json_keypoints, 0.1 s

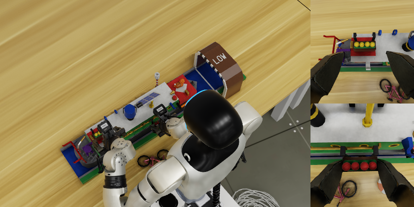R 232 -25 96, 60 -3 -80, -4 -100 1, 54. L 281 162 163, 72 -4 -69, -6 -100 1, 70. Camera -308 417 1554, 37 -29 -88, -62 -79 0
{"right": {"points": [160.3, -21.0, 191.8, 234.0, 11.8, 95.6, 230.9, -61.8, 96.4]}, "left": {"points": [194.9, 167.4, 246.2, 278.9, 117.3, 163.5, 283.8, 206.8, 162.8]}}

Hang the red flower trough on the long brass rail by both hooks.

{"right": {"points": [168.2, -19.5, 190.0, 240.2, 7.8, 92.8, 237.6, -55.1, 93.5]}, "left": {"points": [194.9, 167.7, 246.2, 278.8, 117.2, 163.5, 283.8, 207.4, 162.8]}}
